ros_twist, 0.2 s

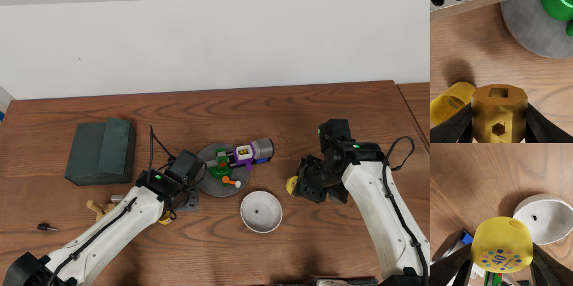R 271 -241 160, 13 19 -97, -91 41 -4, 53. L 268 77 109, 21 -7 -98, -13 -99 4, 44. Camera 55 -3 819, 48 -3 -88, -6 -100 -1

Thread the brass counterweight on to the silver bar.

right_twist: {linear: {x: 0.000, y: 0.000, z: 0.000}, angular: {x: 0.00, y: 0.00, z: 0.00}}
right_gripper: {position: 0.043}
left_twist: {linear: {x: 0.063, y: 0.089, z: 0.045}, angular: {x: 0.06, y: 0.06, z: -0.66}}
left_gripper: {position: 0.032}
